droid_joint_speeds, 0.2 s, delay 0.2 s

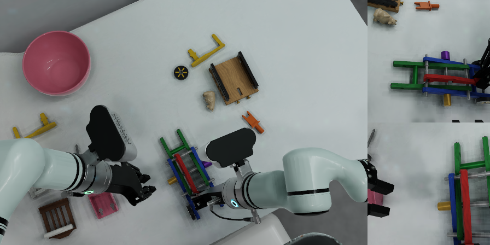R joints 16 108 -146 -107 20 65 73, 212 -23 46, 22 37 -90, -2 -92 -38, 9. L joints -48 -97 125 62 91 75 -124, 277 60 100, -24 -43 -87, -96 -1 27, 20. Camera 171 35 949, 21 -11 -97, -47 -88 0

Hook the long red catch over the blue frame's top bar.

[0.06, -0.06, 0.01, 0.00, 0.12, -0.02, 0.02, 1.00, 0.00, 0.00, 0.00, 0.00, 0.00, 0.00, 0.00, 0.70]
